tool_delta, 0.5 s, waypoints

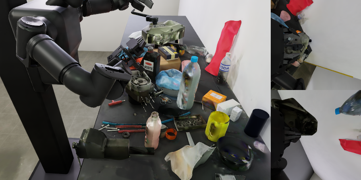R 72 290 872, 75 -61 27, -34 0 94, 5. L 47 176 872, 72 46 -52, -59 2 -81, 60. Camera 692, 0 57 82, 100 0 0

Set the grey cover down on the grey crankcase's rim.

R497500502500499499495 L499505505502498497501
